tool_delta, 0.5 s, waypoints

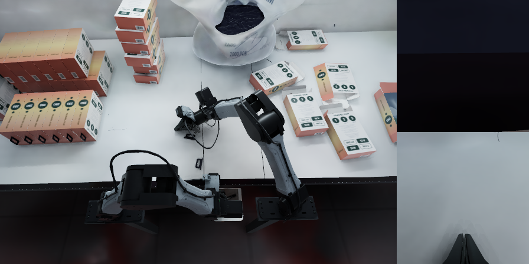R -109 830 481, -88 40 -26, -28 1 96, 2. L 36 910 215, 6 87 48, 100 -7 1, 3. Camera 851, -2 87 49, 100 2 0

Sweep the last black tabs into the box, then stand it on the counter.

R494504503500498502501 L500500500500500500499
